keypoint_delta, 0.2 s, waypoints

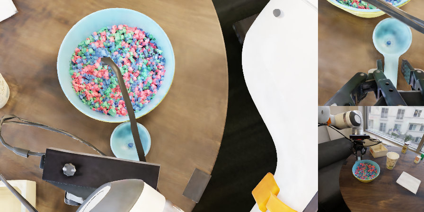R -52 783 48, 9 86 50, 99 -2 -16, 35. Camera 816, 0 98 19, 100 0 0

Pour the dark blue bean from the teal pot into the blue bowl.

R501513503504500499495501499
